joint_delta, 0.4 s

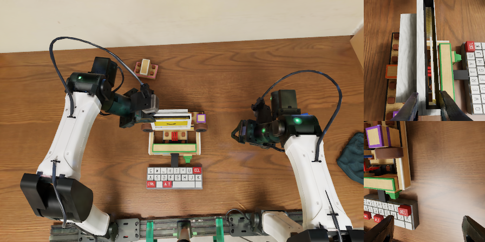R joints -3 76 65 -66 -25 9, 263 -195 181, 20 40 -89, -12 -89 -43, 59. L joints -10 102 97 -79 44 80, 323 83 233, -4 -69 -72, -100 2 4, 20. Camera 48 -5 911, 35 0 -94, -4 -100 -1

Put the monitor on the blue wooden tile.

R500500500500500500501 L487488500513511511480
